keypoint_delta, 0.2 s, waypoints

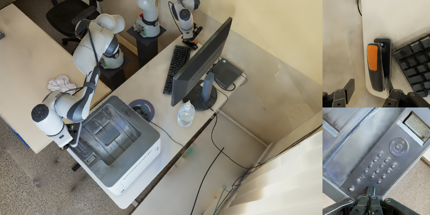R -453 1172 402, 1 100 -1, -4 -1 -100, 0. L 219 1345 1293, 20 91 37, -63 40 -66, 58. Camera 1449, 0 89 46, 100 0 0

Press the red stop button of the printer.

R500507502500500508500500499 L502500498499501495504498501
